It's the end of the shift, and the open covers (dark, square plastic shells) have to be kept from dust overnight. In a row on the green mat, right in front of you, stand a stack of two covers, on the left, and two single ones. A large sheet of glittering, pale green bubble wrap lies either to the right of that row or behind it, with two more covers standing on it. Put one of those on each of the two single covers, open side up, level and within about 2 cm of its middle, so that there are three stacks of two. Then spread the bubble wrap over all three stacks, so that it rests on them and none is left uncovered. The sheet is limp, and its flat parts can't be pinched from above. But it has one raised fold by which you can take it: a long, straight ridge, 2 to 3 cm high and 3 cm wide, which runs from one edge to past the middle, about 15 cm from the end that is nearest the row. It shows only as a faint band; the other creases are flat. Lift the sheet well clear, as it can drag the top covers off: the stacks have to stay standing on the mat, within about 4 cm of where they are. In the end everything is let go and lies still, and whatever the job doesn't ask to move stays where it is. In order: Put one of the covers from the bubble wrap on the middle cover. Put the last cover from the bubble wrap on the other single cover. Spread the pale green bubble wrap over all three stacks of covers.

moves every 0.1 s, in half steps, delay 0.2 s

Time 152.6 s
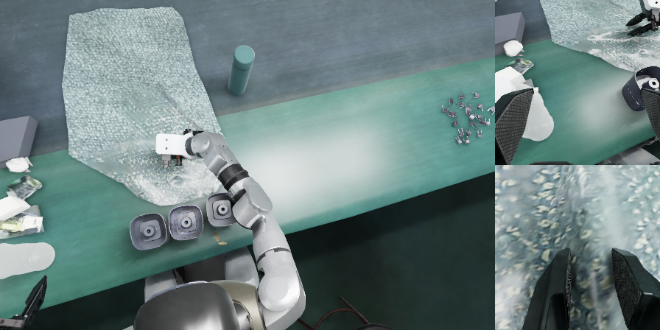C574 R471703307432572512498482598027e526656265 L423648236511557581599494491083e432646172

R511372455443498496490
R521376439440500494490
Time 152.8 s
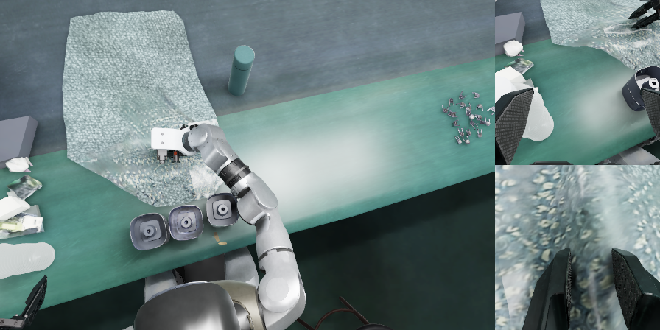C574 R472692306433575502497494600027e527652267 L423648236511557581599494491083e432646172

R530382429436502491490
R535402426443502490490
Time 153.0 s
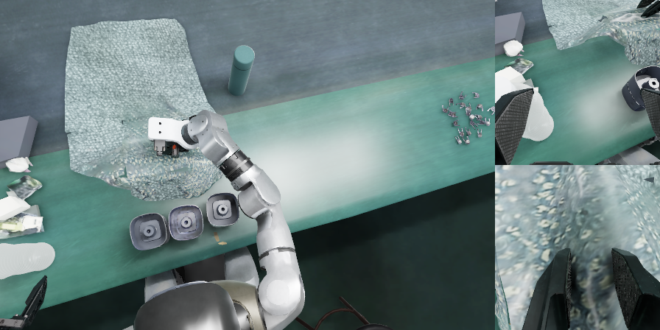C574 R473681302435575490496510599027e528646270 L423648236511557581599494491083e432646172

R531418425447500489490
R525442440461500492490
